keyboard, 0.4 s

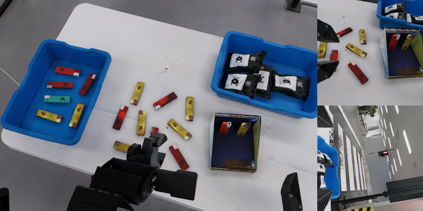R 314 609 160, 1 -2 100, 98 19 -1, 108. L 5 741 245, 30 78 55, -10 60 -79, 37. Camera 874, 0 90 44, 100 0 0

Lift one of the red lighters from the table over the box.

L> d29 f31 s8 k12 e22 j17 x1
